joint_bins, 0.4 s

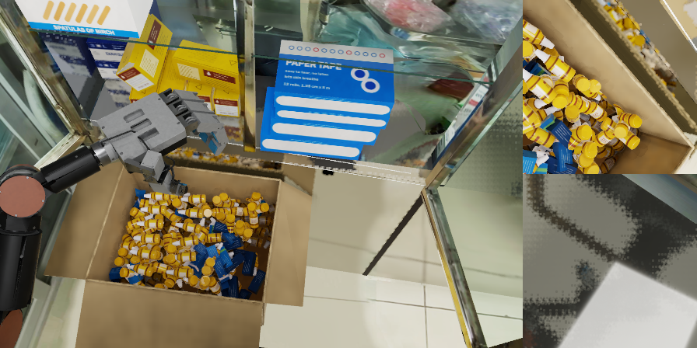R joints 106 -1 14 102 -131 -106 -38, 271 -493 280, 93 -2 -37, -37 -1 -93, 141, tips -101 -34 150, -163 -199 128, -134 -218 125, -105 -236 123. L joints -103 -84 -86 109 -63 -52 -135, 459 153 131, 1 -6 -100, 95 -30 3, 79, tips -103 54 142, -121 149 144, -92 165 142, -62 175 139. Camera 63 -25 866, 48 4 -88, 9 -100 0

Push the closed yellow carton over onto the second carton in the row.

128 128 128 128 128 128 128 254 128 128 128 128 128 128 128 128 128 128 128 128 128 127 127 128 128 127 128 145 128 128 128 128 128 128 128 128 128 128 128 128
